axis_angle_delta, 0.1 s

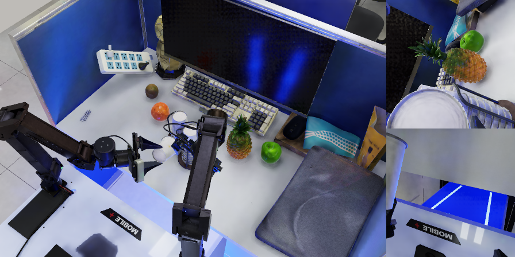R 235 -139 242, -3 40 -92, 3 -92 -40, 83. L 227 -22 193, 69 -71 -13, -40 -23 -89, 58. Camera -294 -497 1241, 51 33 -79, 55 -84 0

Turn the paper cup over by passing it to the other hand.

right position: 1.3 3.3 0.4; rotation: -0.28 -0.03 -0.96 0.8; gripper: 8.2
left position: -0.2 -2.1 0.0; rotation: 0.25 -0.93 -0.28 21.4; gripper: 5.5
